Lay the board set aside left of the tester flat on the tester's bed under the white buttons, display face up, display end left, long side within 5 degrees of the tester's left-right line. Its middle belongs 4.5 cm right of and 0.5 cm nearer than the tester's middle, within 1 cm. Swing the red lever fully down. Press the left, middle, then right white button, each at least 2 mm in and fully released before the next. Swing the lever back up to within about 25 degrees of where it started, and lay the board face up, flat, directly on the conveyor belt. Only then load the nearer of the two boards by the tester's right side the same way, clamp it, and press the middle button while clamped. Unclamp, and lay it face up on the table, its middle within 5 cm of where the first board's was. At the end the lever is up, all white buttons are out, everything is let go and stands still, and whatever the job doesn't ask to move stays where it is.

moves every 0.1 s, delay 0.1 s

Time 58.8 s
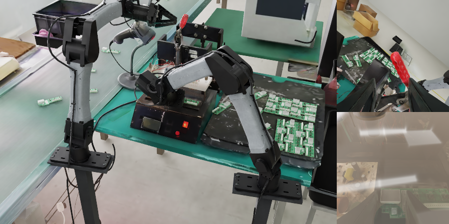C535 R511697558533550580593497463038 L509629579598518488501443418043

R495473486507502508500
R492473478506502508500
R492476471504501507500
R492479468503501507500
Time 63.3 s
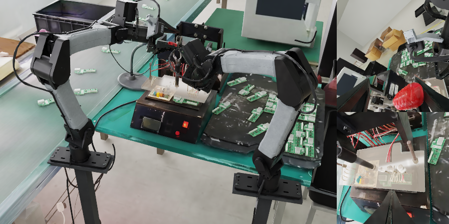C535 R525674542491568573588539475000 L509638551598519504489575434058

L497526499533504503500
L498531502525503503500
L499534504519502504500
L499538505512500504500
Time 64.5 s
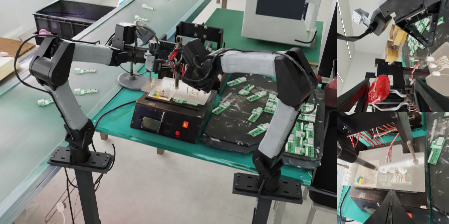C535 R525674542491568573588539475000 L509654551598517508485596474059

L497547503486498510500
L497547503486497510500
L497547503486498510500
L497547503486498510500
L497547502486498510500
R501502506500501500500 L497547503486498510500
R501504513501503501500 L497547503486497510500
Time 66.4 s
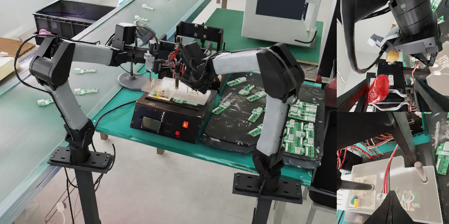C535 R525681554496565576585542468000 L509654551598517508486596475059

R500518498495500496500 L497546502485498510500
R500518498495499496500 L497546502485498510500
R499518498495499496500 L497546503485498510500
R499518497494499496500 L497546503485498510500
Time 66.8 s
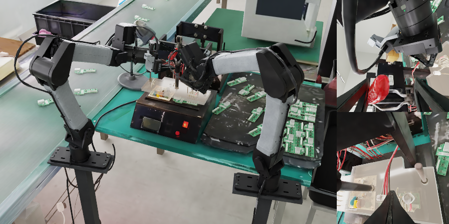C535 R525681555496565576585542468000 L509654551598517508486596475059

R499518497494499496500 L497546503485497510500
R499518496494499497500 L497546503485497510500
R498517496494498497500 L497547503485497510500
R499518496494498497500 L497546502485498510500
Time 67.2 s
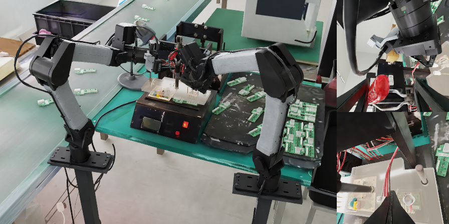C535 R525681555497565576585542468000 L509654551598517508486596475059

R496493499497498500500 L497546500485499509485
R492468502500498502500 L497545498485500509485
R497463492500497502500 L498513496491503504492
R501462484501495503500 L500479494497506499500
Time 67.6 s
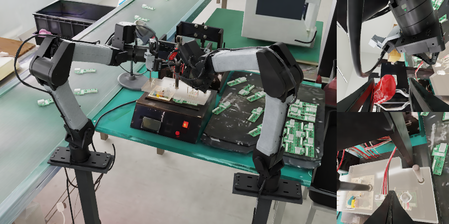C535 R526678554499567574586539467000 L509652552598516508486596477045

R510468465501493503500 L500465492498507497500
R514468454502492504500 L500449489500507495500
R521475448502491503500 L497440493500503493500
R523481449501491502500 L494440496497500494500
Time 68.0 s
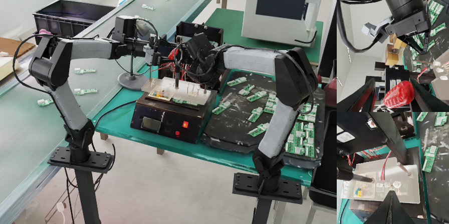C535 R533668542494566575586541470000 L509645549599517502485595473044

R529485454500493501500 L495442505490496494500
R533485457500494500500 L495443512485492494500
R532488463500495500500 L495449519477489495500
R529491468499496499500 L495456525471487496500
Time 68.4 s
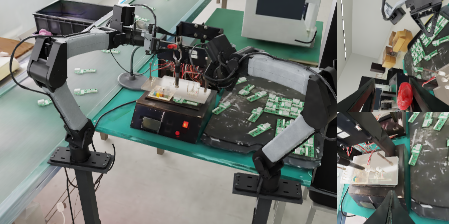C535 R546662527491565575587542474000 L509633548599516502487587453044

R523498476497497498500 L497462531467486496500
R518502481496498497500 L497467535465485496500
R509504488497497498500 L499472540464484496500
R503503492498497499500 L500478543463483497500
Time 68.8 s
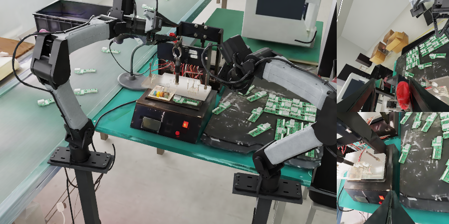C535 R552662522493567574587540473000 L509627552599516503491568427044

R500503495499497500500 L501485547461483498500
R500503495499497500500 L503493550460482498500
R500502495499497500500 L504501553459482499500
R499501496499497500500 L504509555458481500500
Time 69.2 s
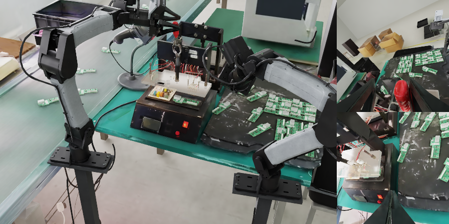C535 R552662522492567574588540473000 L512622559599516504498536407044

R499501497 L504517556457481501500
R500502498 L504524557455481502500
R500501498 L504533557454481502500
L504540556454481503500
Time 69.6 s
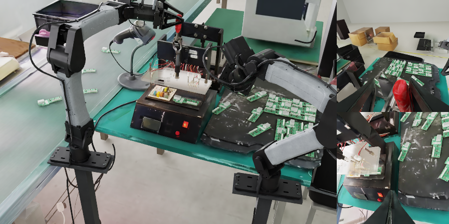C535 R552662521490567573588540475000 L515621567599516505505498400044

L504547553454481504500
L504553552454482504500
L503554550460483505500
L501552550467484505500
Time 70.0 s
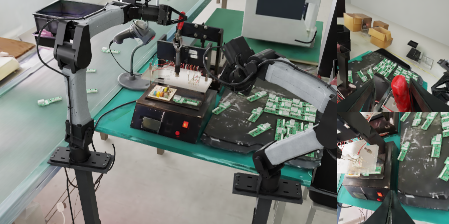C535 R552662521490567573588540475000 L518627575598517505512458410044

L498545543477486505500
L495539537484488506500
L493535532489489506500
L493533530492490506500
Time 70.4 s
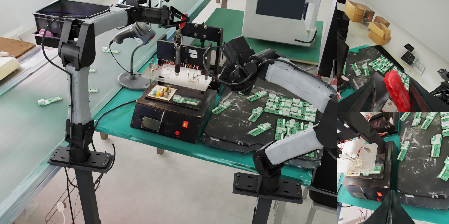C535 R552662521491567573588540475000 L519629578598518507515449416044

L493533529493491506500
L493533529493491506500
L493533528494491506500
L493532528494491506500
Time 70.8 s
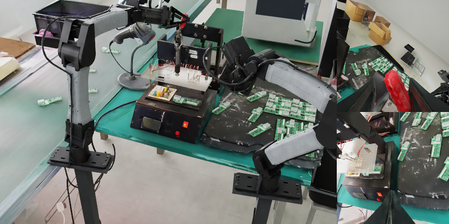C535 R552662521491568573588540475000 L519629578598518507515448416044

R500500501500501500539 L489510506498499502519
R500500500500501500539 L485488483502507498519
R501500501500501500523 L474482490505506498509
R501499501 L465477499509504498500
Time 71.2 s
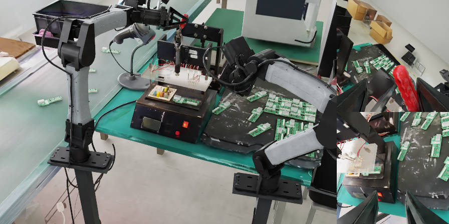C535 R552662521491568573588540475038 L514631579598520507517446417063

L456484503511496500500
L451491501513490503500
L454496479516485507500
L457498464519480509500
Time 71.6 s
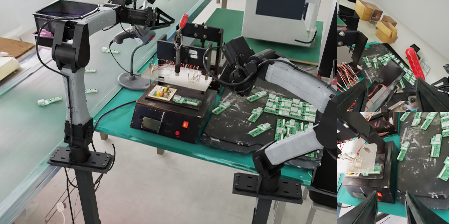C535 R552662521491568573588540475038 L499634578595525521530453417063

L459502458520474512500
L459506461519468513500
L463516465514463515500
L464525469509459515500
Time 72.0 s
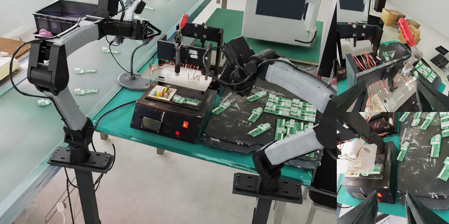C535 R552662521491568573588540474038 L488639560581532550558473423063

L474533469504460513500
L481537470501462511500
L497547475497467511500
L509554481496470512500
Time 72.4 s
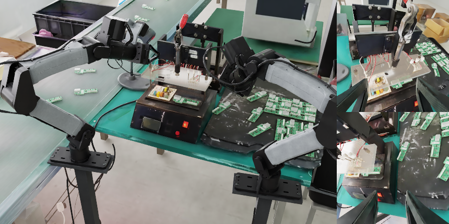C535 R552662521491568573588540474038 L489652546563542566576484437063

L521548489497473510500
L529544494497476509500
L523548499498480509500
L519550501500484509500
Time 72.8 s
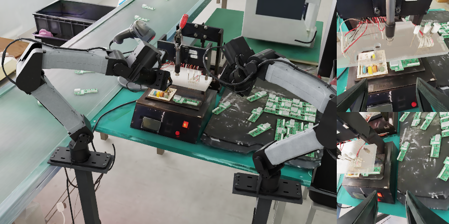C535 R552662521491568573588540474038 L499675540539557572588499453063

L514541506501488504500
L511537508502491500500
L508524508502493496500
L507516507502495496500
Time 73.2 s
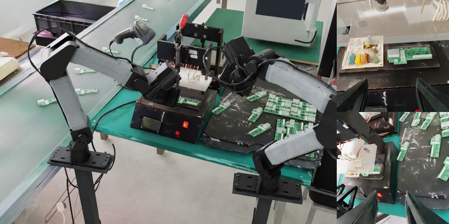C535 R552662521491568573588540474038 L504690543530558576592503461063

L505506505501497496500
L503500503501498498500
L501498502
L501497502
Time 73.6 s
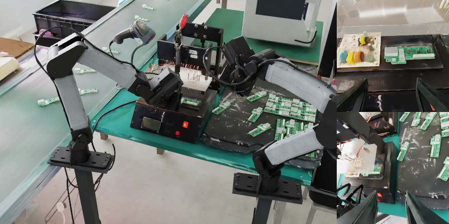C535 R552662521491568573588540474038 L504692543530557576593503462063

L501497502
L501497502
L502497501
L502497501
L502497501
L502497500
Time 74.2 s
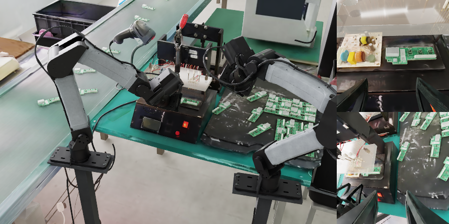C535 R552662521491567573588540474038 L504692543529557577593502463063

L502497500
L502497500
L502497500
L502497500
L502497500
L502497500
L502498500
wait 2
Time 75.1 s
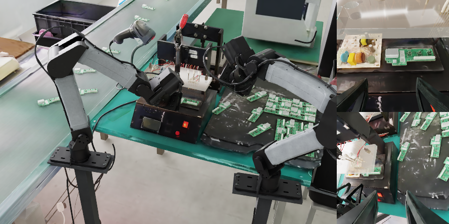C535 R552662521491567573588540474038 L505691543529557577593502464063

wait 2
L504504507501502501471
L508508515501503503471
L507514524502502504487
L508516529502502504500
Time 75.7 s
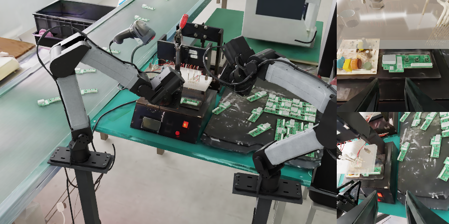C535 R552662521491567573588540474038 L508692549530553579594499465035

L507513528502502502500
L505511526502502501500
L504508518501502501500
L503508511500502502500
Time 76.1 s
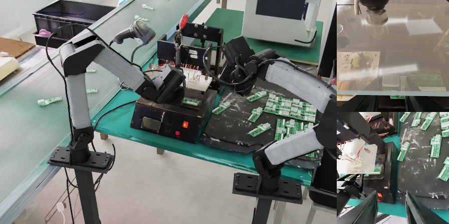C535 R552662521491567573588540474038 L510694557530549582594498466035

L502509504499503503500
L502510503498503503500
L501511502498502503500
L500513501498502504500
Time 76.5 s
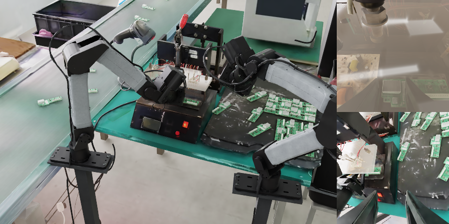C535 R552662521491567573588540474038 L510696558530550581594500466035

L500510501498502503500
L500507501498502502500
L500505501499502502500
L500504501
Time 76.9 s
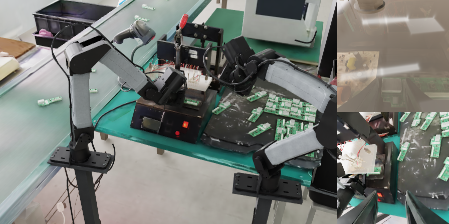C535 R552662521491567573588540474038 L511696558530550581594500466035

L500505501
L500505501498502502500
L500504500
L500503500
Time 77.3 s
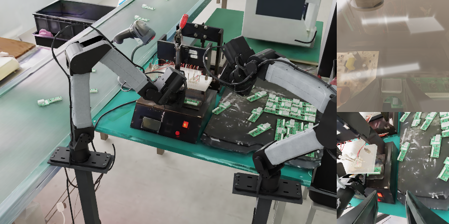C535 R552662521491567573588540474038 L511697558530551581594500465035

L500502499
hold
hold
hold
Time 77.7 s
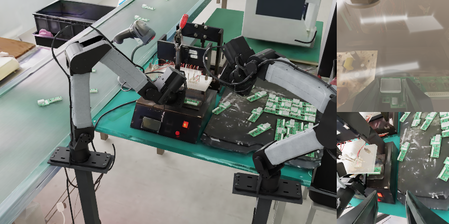C535 R552662521491567573588540474038 L511698558531552580593501464035

hold
hold
L499500500501500500477
L499500500501500500477
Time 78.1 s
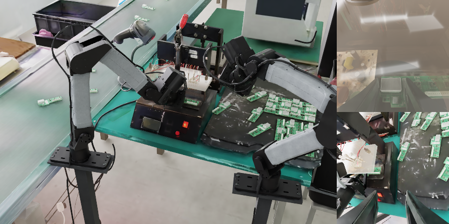C535 R552662521491567573588540474038 L511698558530552580593501464023

L499500500500500500489
L499500500500500500489
L499500500500500499489
L499500500
L500499500
L499500500501499500490
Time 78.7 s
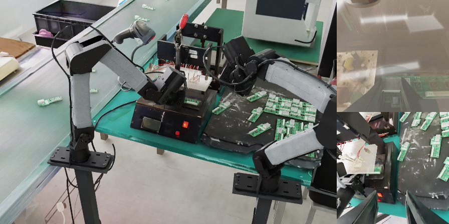C535 R552662521491567573588540474038 L511697558531552580593501464023

L498499501
L499491498502498497490
L500483496502498494490
L501476490501497492490
L502471484500497490490
L496470475498496491490
L491471470497495491490
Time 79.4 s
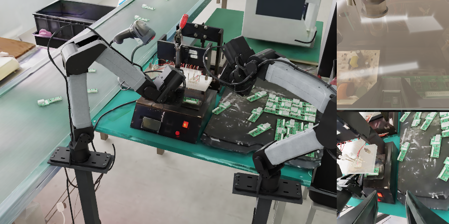C535 R552662521491567573588540474038 L508694553530554579594499465023

L474475472498491493490
L461479476499487494490
L445488487501481495490
L434497496503477495490
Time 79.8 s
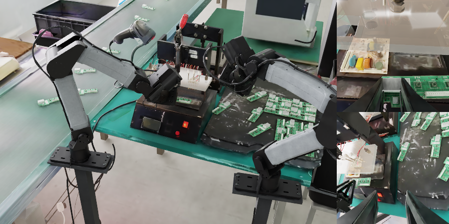C535 R552662521491567573588540474038 L495689546521557580597498476023

L430501502504475495490
L429500504505475495490
L428499507506474496490
L428500507506475498490
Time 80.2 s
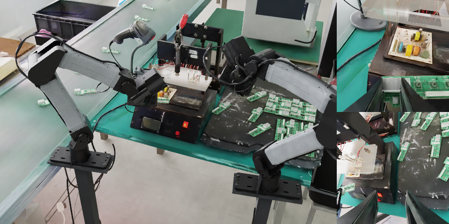C535 R552662521491567573588540474038 L476691546505556583600499495023

L427500507507473496490
L426499507508471494490
L430510505508467492490
L434521503508463491490
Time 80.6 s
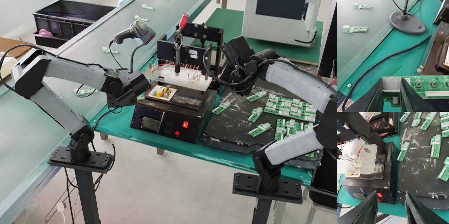C535 R552662521491567573588540474038 L453692549482553583597495524023

L464535502504471499490
L492541502501480505490
L498543499499488509490
L495536498501492506490
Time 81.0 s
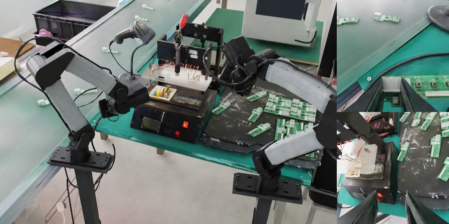C535 R552662521491567573588540474038 L444709548456554572587506549023

L496523501505496500490
L494519501505497500490
L494513501505498500490
L495511500505499501490
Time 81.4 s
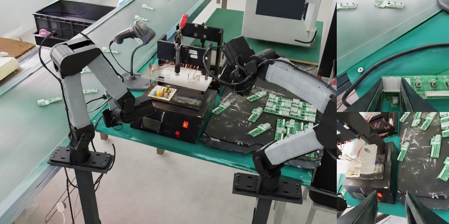C535 R552662521491567573588540474038 L445716549456554572586502551023

L494505500504499501490
L492501499503499503490
L492498498503499503490
L492498498503499503490
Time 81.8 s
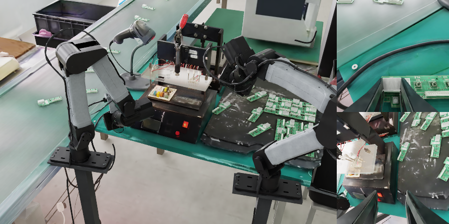C535 R552662521491567573588540474038 L446718550457553573586501551023

L493498498503499503490
L493498498503499503490
L494498499502499502490
L497499499
hold
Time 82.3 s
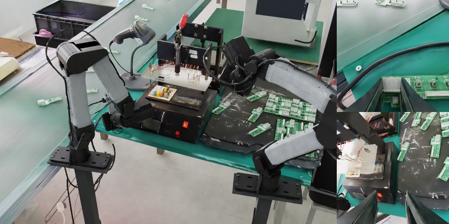C535 R552662521491567573588540474038 L444717549455551573586501552023

hold
hold
hold
hold
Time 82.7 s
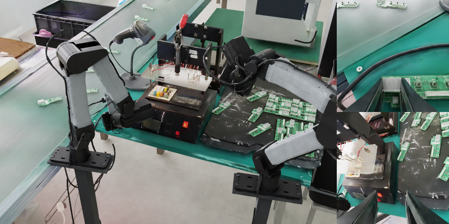C535 R552662521491567573588540474038 L444717550455551573585501552023

L500500500500501500516
L500500500500500500516
L500500500500500500511
hold
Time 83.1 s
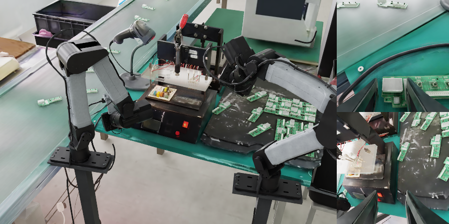C535 R552662521491567573588540474038 L444717549455551573585501552038

L508490505503499495500
L514481508505498491500
L517473507506499490500
L519469504505500490500
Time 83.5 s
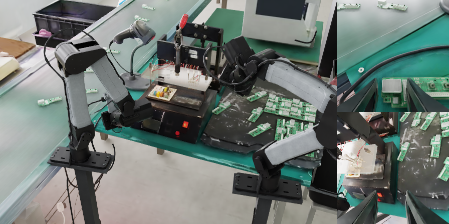C535 R552662521491567573588540474038 L445714550455551574585498553038

L516466495502505496500
L516463491501509498500
L513465487501513498500
L509468485500515499500
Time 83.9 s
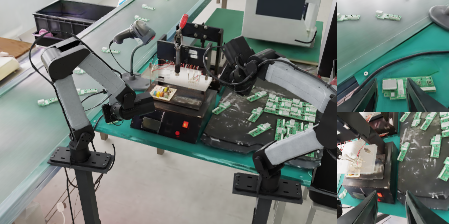C535 R552662521491567573588540474038 L447702546462551578590500544038

L507474487500513500500
L506480490499511501500
L506488495499507500500
L506492499500504499500
